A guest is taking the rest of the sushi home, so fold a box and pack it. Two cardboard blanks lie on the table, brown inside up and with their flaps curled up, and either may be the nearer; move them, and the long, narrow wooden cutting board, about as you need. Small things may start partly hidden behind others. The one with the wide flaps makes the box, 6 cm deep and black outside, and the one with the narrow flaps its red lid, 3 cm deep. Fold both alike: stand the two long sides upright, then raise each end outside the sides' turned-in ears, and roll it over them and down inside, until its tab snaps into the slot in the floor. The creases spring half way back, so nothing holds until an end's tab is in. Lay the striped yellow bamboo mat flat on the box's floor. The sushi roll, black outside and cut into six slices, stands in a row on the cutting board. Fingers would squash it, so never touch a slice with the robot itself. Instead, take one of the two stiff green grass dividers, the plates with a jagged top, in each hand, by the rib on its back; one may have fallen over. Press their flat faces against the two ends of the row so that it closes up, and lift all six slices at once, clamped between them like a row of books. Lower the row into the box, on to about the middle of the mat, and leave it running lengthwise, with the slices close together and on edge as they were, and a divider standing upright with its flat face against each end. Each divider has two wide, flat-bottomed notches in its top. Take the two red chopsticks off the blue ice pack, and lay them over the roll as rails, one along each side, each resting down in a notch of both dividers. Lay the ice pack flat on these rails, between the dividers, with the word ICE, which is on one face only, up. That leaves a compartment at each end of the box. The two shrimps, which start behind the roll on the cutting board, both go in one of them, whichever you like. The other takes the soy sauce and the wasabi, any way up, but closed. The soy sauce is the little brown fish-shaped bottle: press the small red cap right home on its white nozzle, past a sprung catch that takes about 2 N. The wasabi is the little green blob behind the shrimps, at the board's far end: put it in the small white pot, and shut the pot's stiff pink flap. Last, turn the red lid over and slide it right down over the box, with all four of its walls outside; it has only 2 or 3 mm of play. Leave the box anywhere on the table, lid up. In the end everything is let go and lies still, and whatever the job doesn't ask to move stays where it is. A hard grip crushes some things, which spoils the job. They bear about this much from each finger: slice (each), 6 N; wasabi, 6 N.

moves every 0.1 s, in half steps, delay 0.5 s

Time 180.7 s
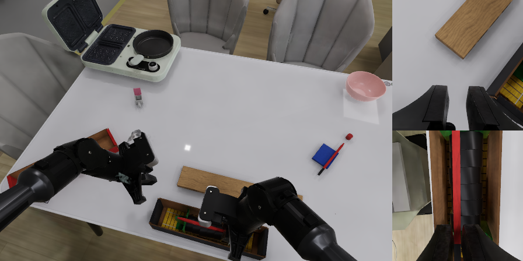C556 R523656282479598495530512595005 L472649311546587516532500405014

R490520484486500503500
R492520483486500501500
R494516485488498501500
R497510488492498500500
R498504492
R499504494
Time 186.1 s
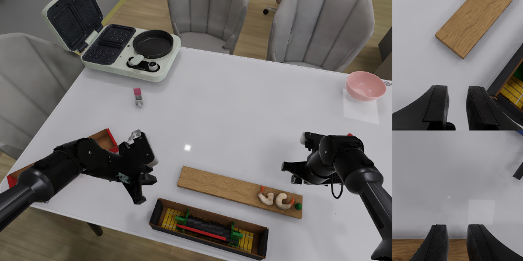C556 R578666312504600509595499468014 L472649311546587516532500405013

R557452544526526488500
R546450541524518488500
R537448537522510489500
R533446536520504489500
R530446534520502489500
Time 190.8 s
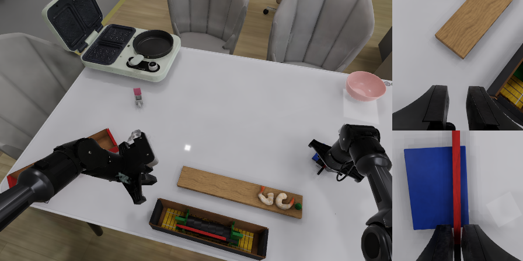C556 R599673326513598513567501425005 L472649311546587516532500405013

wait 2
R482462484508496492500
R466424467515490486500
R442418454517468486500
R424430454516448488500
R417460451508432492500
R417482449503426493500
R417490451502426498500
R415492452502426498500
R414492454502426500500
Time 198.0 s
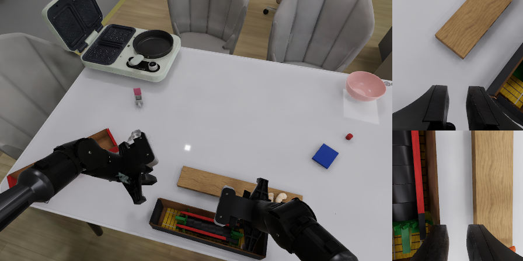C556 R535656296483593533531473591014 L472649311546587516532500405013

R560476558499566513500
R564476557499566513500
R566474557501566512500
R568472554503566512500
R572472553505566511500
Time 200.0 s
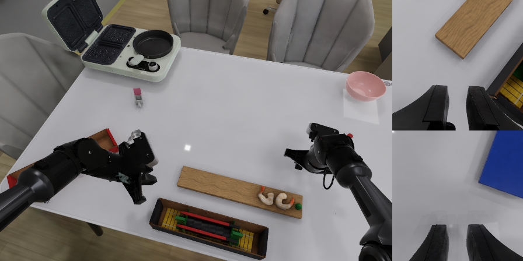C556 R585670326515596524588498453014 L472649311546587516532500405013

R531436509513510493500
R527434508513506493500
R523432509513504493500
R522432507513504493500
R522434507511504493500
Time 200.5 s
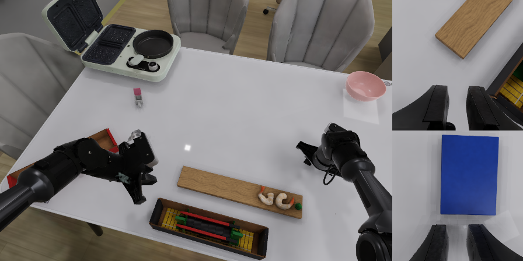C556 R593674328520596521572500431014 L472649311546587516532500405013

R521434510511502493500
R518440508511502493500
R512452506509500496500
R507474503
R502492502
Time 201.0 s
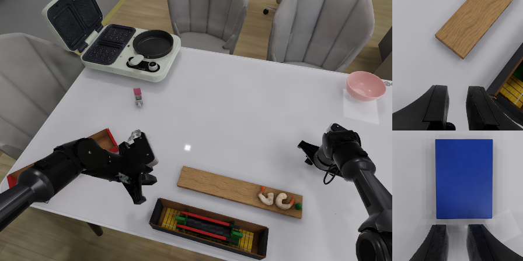C556 R594673328521595521570500429014 L472649311546587516532500405013

hold
hold
hold
hold
R498502500500500500540
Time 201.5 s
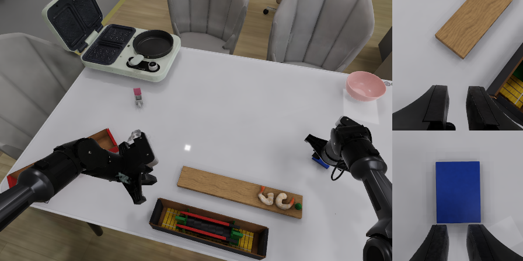C556 R597666329524594526570502428014 L472649311546587516532500405013

R498502500500500500540
R498502500500500500540
R498502500500500500524
R498502500500500500511
hold
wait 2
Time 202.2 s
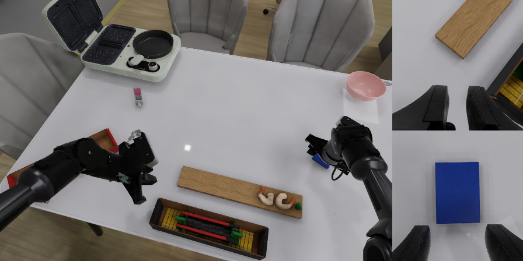C556 R597665329524594526570502428054 L472649311546587516532500405013

hold
R506516507495500503500
R511526514491500506500
R516532515490500509500
R516530509490500510500
R513524505492500508500
R509512502493500506500
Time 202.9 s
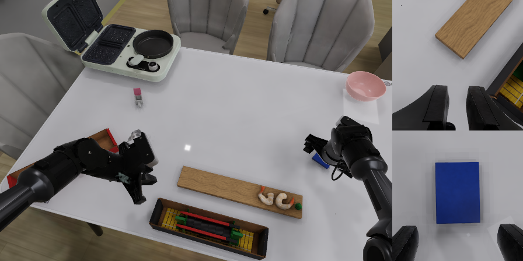C556 R597666329524594526570502428071 L472649311546587516532500405013

R504510499495500505500
R502512498497500505500
R502514498497500505500
R504516499497502505500
R502514502
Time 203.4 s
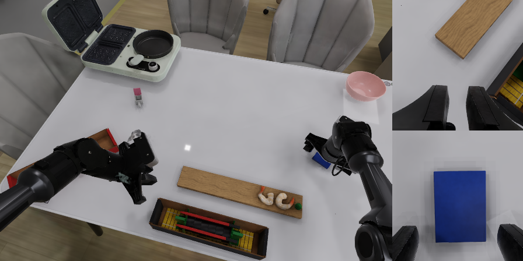C556 R599671332520596521570501428071 L472649311546587516532500405013

R502506500
hold
hold
hold
hold
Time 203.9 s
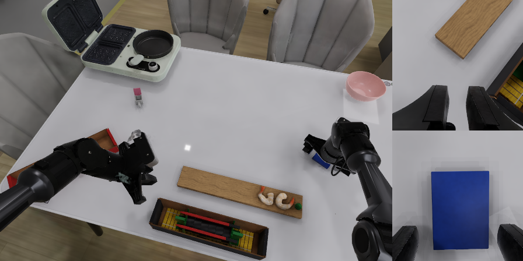C556 R600674333519596519570500429071 L472649311546587516532500405013

hold
hold
hold
hold
hold
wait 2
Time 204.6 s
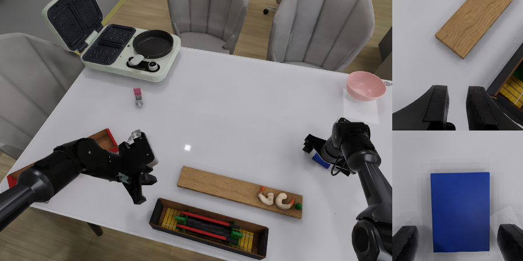C556 R600674333518597519569501428071 L472649311546587516532500405013

hold
R502502498498500500495
R502502498498500500495
R500502498498500502490
R498502500500500500490
R497500503500498500490
R495500505502498500490
R495500505502498500490
R495500503502498500490
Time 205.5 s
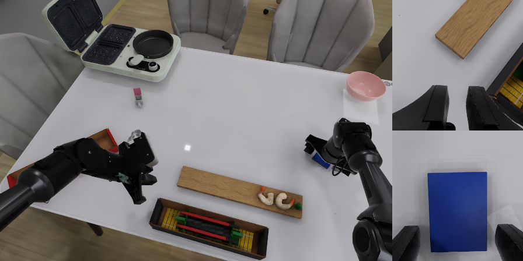C556 R600674332518597518569501428065 L472649311546587516532500405013

R497500503502500500495
R498500502502500500495
R498500502500500500495
R500500500500500500505
hold
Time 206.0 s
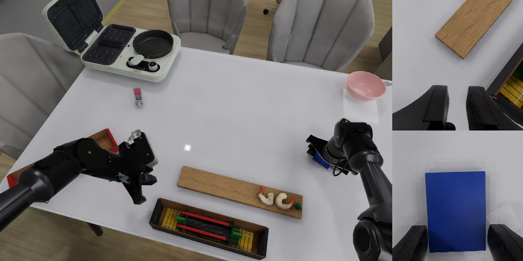C556 R600674332517597518569501428053 L472649311546587516532500405013

hold
R484460485507500496500 L516486496483482488540
R469418472514500491500 L533472492466464475540
R436400463513500505500 L547462489451450466540
R415394468513502520500 L553460488444446462528
R394412467507502537500 L555462488440448460516
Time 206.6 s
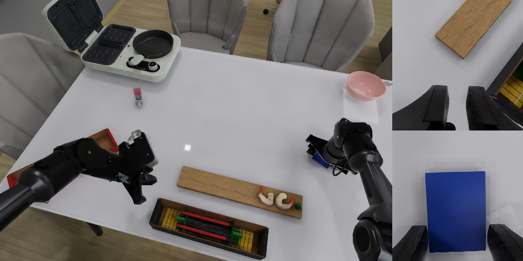C556 R600674332517597518569501428052 L472649311546587516532500405013

R380432460501502549500 L555462488439450458505
R373442455498500554500 L557460487437452459500
R371442456496498556500 L555458488435452459500
R369440458497498558500 L555456489431456460500
R365438457498498562500 L555456489429458459500
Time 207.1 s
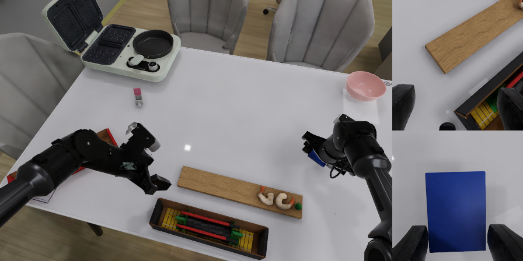C556 R589661328513596525569509428052 L480643309557581510554473420071

R363438457498498564500 L555454491429462457500
R363436457499500566500 L555452491427464457500
R363432457500500570500 L554448494427466457500
R363428457500500572500 L552444494424470456500
R365420459503502577500 L550442493424474454500
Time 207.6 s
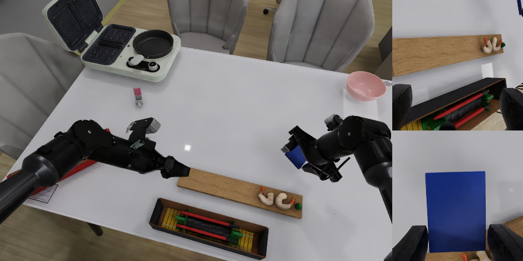C556 R565648320480595525560532427052 L491634308574567504563433461074

R368414460504506581500 L548440493424478454500
R381410464505508585500 L542442495431482456500
R392406467505510585500 L537444493435486459500
R416412474506510579500 L531450491446492463500
R432416481506510572500 L526452490456496467500
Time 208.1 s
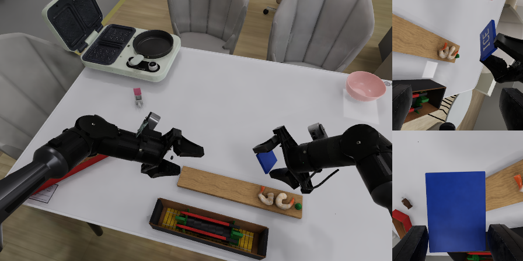C556 R539636311444579526541553426052 L501625310588548501547413514074

R449426485504508563500 L521458485467502473500
R458432489504506554500 L518464481476504477500
R470444493502504545500 L515468478483508481500
R476454493502500536500 L513472476488510484500
R483464496502498528500 L513474475491510486500
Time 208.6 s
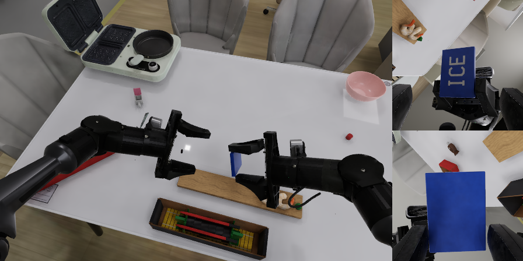C556 R519622304417545534506568427052 L507618313596529504523419555074

R485468497501496522500 L511474475493510485500
R487472497501496520500 L511474475493510485500
R487472497500496518500 L510478479493510489500
R487472497500494518500 L505486485496508493500
R487472497500494518500 L502492491
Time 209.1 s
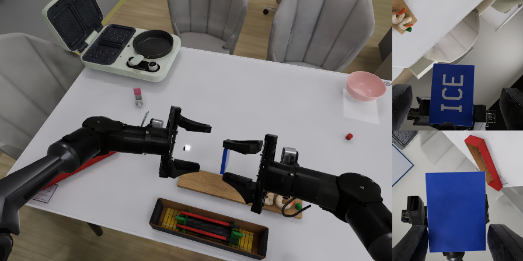C556 R513615303413526541487569429052 L508616315597524505516424563074

R489476496500494518500 L501494496
R491482498499494515500 L501496496
R494490499500496508500 L501496494
R498496500 L501496494
L501496494
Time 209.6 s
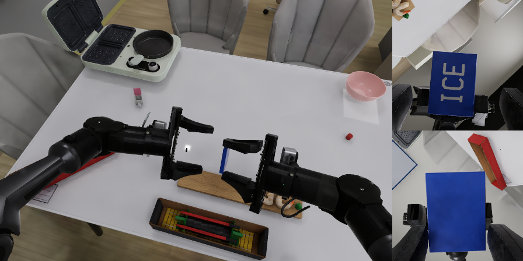C556 R513613303412524542485569429052 L509613312598520501514425565074

R500496502 L501496494
L501496494
L501498494
L501498494
L501498494
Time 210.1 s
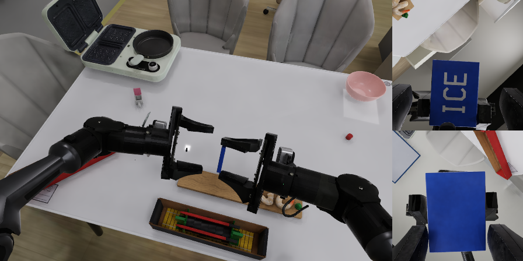C556 R511611302410518540482567428052 L509613312598519501514425565074

L501496494
L501496494
L515500494
L527504494
L534506496
L523506501
L518506508
L517508511500494502500
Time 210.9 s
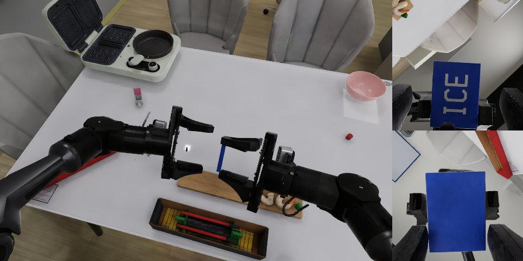C556 R511611302410518539482568429052 L509613313598519501514425565074

L517508512501492504500
L518510516501492504500
L517512521503490505500
L518512525503488505500
L512512526503486505500
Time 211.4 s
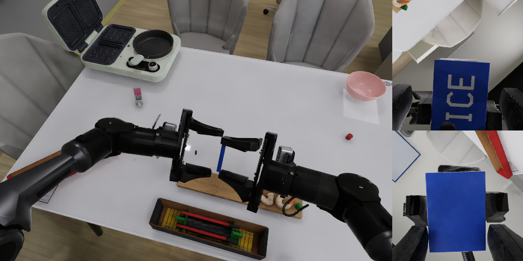C556 R511611302410518539482568429052 L514614310598517497515426565074

L506512527503486505500
L500512529504484507500
L498512529504484507500
L498512529504484507500
L498512529504484507500
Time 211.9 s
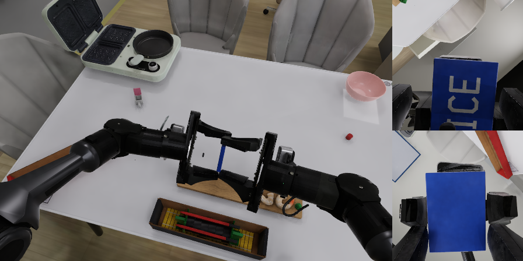C556 R511611302410518539482568429052 L518614309599515493516426565074

L498512529502484508500
L498512527502486508500
L499510521502488508500
L499506515501492506500
L500502508
hold
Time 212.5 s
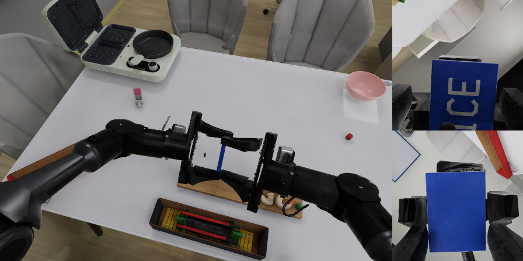C556 R511611302410518539482568429052 L519614309599515494515426565074

hold
L500498498502502500495
L500498498502502500495
L500498498502500500490
L500498498502500500490
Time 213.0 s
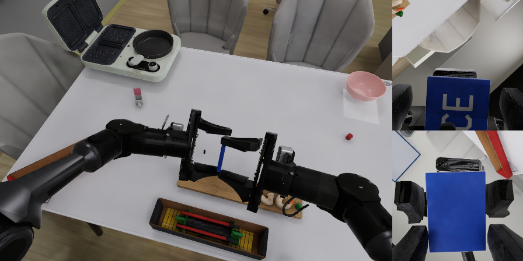C556 R511611302410518539482568429052 L519616313598518500514426566074

L500500498500500500490
L500502498500500500490
L500502500500500500490
L500502500500500500490
L500502500500500500490
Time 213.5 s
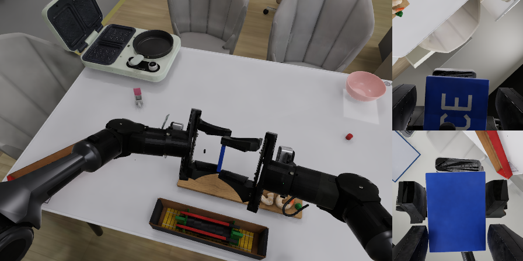C556 R511611302410518539482568429052 L519615313598518500514426565064

L500502500500500500495
L500502500500500500495
L500502500500500500495
L500502500500500500505
hold
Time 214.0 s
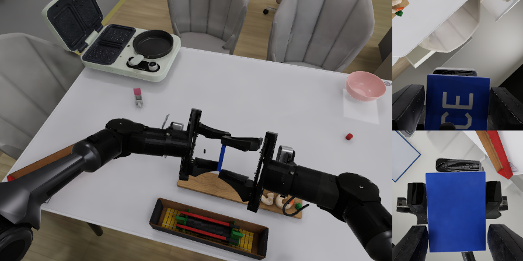C556 R511610302410518540482568429052 L519615313598519500514425565053

hold
R500502500500500500518
R500502500500500500518
R500502500500500500511
hold
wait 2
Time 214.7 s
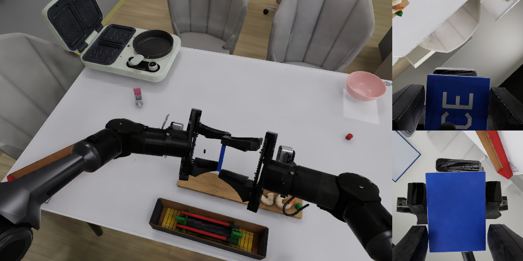C556 R511610302410518540482568429055 L519615313598519500514425565053

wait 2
R539498483505500495500
R581494467512500489500
R587506470529496473500
R573518477542492460500
R550532485549486452500 L504510481516514509500
R542536488550484452500 L509520459535526519500
R541536491552482449500 L512528444549536528500
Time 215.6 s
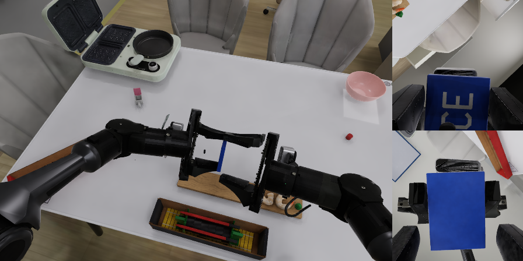C556 R514610301410518540482568429069 L519615312598519500514425564053

R542536495552482449500 L513528440558542530500
R544538496552482447500 L509522442562544527500
R549538497549482446500 L505522450563544525500
R551538499549482446500 L502522454563544525500
R556540502549480444500 L499522459565544522500
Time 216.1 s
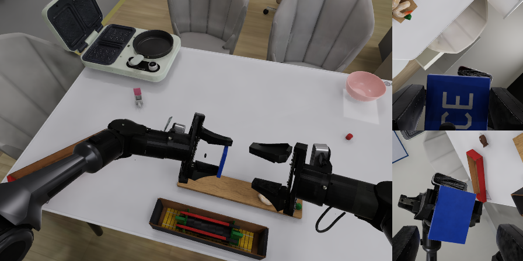C556 R529617299414530542507587452069 L519618309597524495523421557053

R558540503549480444500 L496522466564546520500
R560542503546480442500 L493524471564546520500
R564542504544478443500 L493524477564548518500
R566544501544476443500 L492524481563548516500
R568544501542474443500 L491524488565550516500
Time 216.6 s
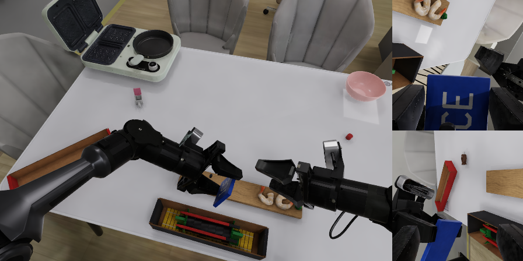C556 R538626298420544541543590487069 L521626295586546478550415515053

R567544499540472442500 L490522494565550514500
R569546497538472442500 L490522500564550512500
R571548496536470441500 L491522504564552512500
R571550496534468441500 L492522510564552510500
R572554494532466441500 L495522513566552510500
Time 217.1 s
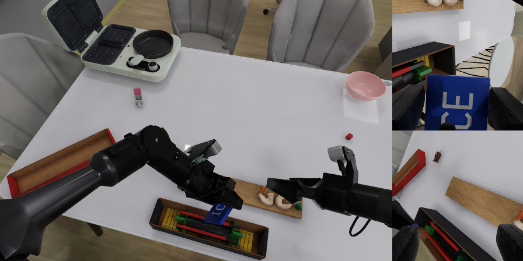C556 R550633299430557543570567525069 L519632286570566471556425465053

R561570498525462449500 L496522519566554510500
R550586503520460454500 L499520523565554508500
R529598512511460467500 L502520528565554508500
R514600517505462476500 L506520534567554505500
R504588518499470486500 L508520537564556504500
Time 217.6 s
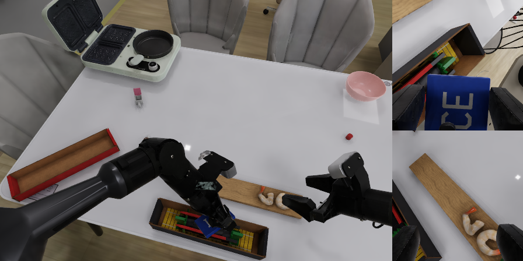C556 R563639299442569544576528558069 L515639282552581472540448425053

R500570518499474488500 L509522539564556504500
R504548516500484490500 L508526535558552503500
R507534511500488490500 L510530533552548504500
R510522506500494492500 L507536523533536503500
R509514502500498492500 L507542515519528502500
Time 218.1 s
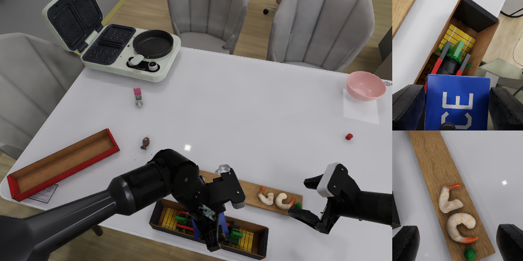C556 R568654301445575535559505581069 L512645280536591482507478403053

R511510502499500494500 L507540511511516502500
R511508502499502494500 L509534510506508499500
R510508500499502494500 L510528518507504496500
R510506500499502494500 L512526524511504495500
R508506500 L511526530515502494500
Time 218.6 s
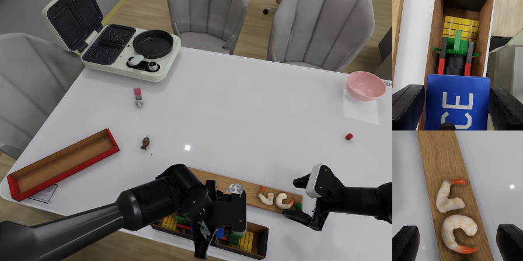C556 R566661304442576529549504587069 L511651281528596491476497403053

R506504499 L510526533517502494500
L510518533517502494500
L510512533516502496500
L510506533516502496500
L509504531516502496500
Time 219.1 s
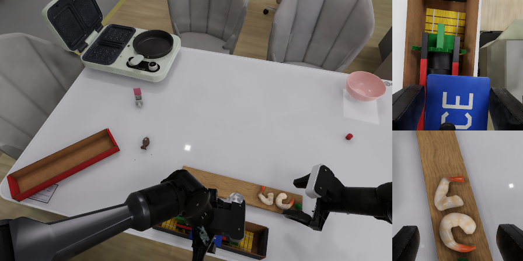C556 R567662304443577529549503587069 L511656277525595484471492404053

L509502531517502494500
L510502533517502494500
L509502529514502497500
L503502520510502498500
L501502512506500499500
